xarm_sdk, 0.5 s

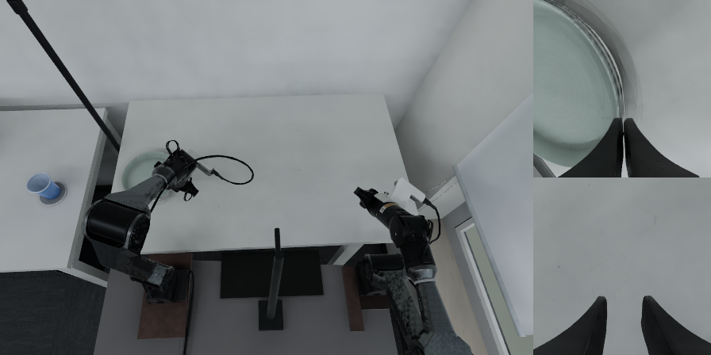R 182 -278 153, 67 7 -74, -40 -81 -44, 23. L 279 286 66, 19 35 -92, -49 -78 -39, 0. Camera -173 21 952, 47 -2 -88, -3 -100 1
right.set_servo_cartesian([182.2, -278.0, 153.1, -149.3, -31.2, -43.3])
right.set_gripper_position(218)
left.set_servo_cartesian([279.0, 286.1, 66.0, -156.8, 1.4, -31.9])
left.set_gripper_position(0)

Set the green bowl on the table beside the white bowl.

right.set_servo_cartesian([182.1, -278.0, 153.0, -149.4, -31.1, -43.3])
right.set_gripper_position(233)
left.set_servo_cartesian([280.4, 292.3, 53.8, -156.5, 1.5, -31.8])
